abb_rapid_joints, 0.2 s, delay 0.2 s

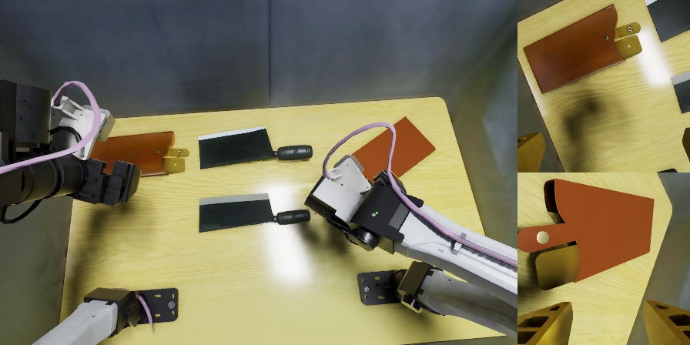R joints 50 77 49 -67 46 16, 212 -243 119, 50 -51 -70, 38 -59 71, 48. L joints -10 73 84 -81 -2 9, 251 272 248, 35 -2 -94, -30 -95 -9, 91. Camera 94 17 697, 28 -2 -96, -7 -100 0
T_ROB_R: MoveAbsJ [49.8,76.9,48.8,-66.9,45.7,15.6], vmax, fine, tool0;
T_ROB_R: g_MoveTo 47.9;
T_ROB_L: MoveAbsJ [-9.7,72.9,84.2,-80.9,-2.1,9.2], vmax, fine, tool0;
T_ROB_L: g_MoveTo 91.0;

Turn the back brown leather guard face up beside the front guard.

T_ROB_R: MoveAbsJ [57.7,89.9,44.6,-64.8,52.3,26.3], vmax, fine, tool0;
T_ROB_R: g_MoveTo 47.8;
T_ROB_L: MoveAbsJ [5.0,74.3,91.6,-81.5,3.5,11.0], vmax, fine, tool0;
T_ROB_L: g_MoveTo 92.2;
